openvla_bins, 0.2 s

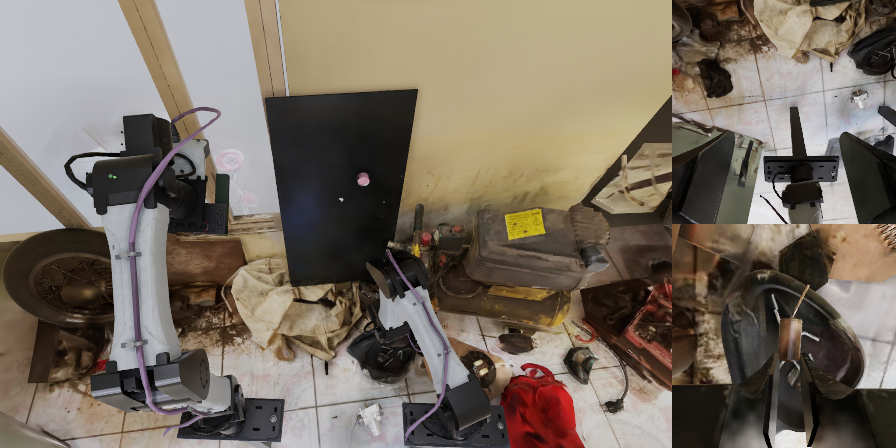R 216 365 1247, 56 23 79, 26 86 -44, 17. L -248 6 718, 2 9 100, 100 4 -3, 87. Camera 1379, 0 -56 -83

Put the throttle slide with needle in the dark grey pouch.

111 135 140 123 125 125 0 128 128 128 128 128 128 255
